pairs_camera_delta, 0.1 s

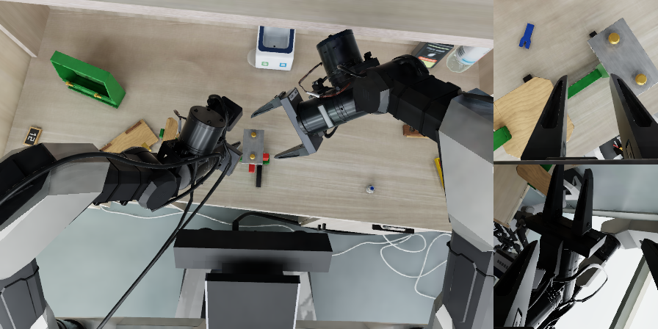R 40 -54 623, -77 28 58, 50 83 26, 82. L -35 -51 697, 38 -32 87, 81 56 -15, 32. Camera 830, 0 -23 -97

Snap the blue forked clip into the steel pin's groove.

R: position x=+4 y=-10 z=-21 rotation rx=+5.9 ry=-8.7 rz=-9.3 grip=-1 | L: position x=-21 y=-56 z=+30 rotation rx=-5.1 ry=-4.5 rz=+11.8 grip=+1
